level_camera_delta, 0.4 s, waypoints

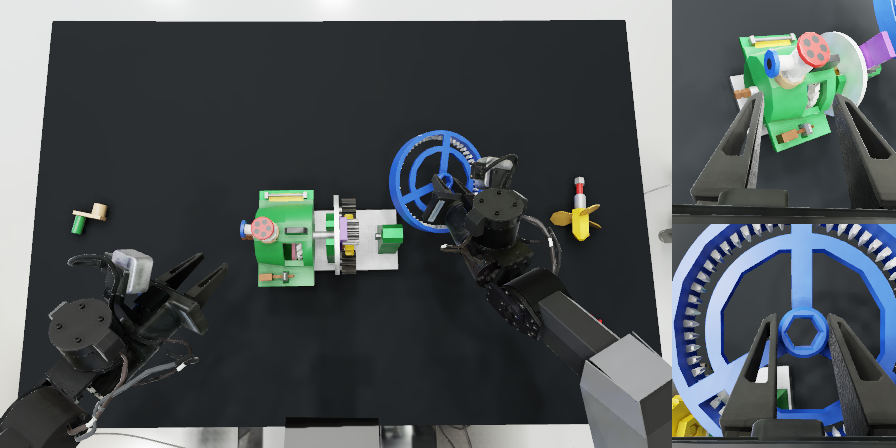R 173 692 165, -16 62 77, 95 32 -6, 28. L -176 607 25, 51 51 69, 85 -42 -32, 40. Camera 853, 0 99 14, 100 0 0

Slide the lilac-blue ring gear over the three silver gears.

R473440468510513520472 L572481525498508484499
